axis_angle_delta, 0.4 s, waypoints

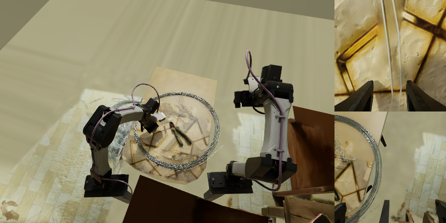R 277 -357 317, 47 1 -88, 0 -100 -1, 90. L 303 86 21, 12 -16 -98, -80 -61 0, 34. Camera -178 -7 983, 53 0 -85, -2 -100 -2

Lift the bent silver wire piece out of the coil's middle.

left position: -0.4 0.3 -1.0; rotation: 0.22 0.58 0.78 0.6; gripper: 3.4
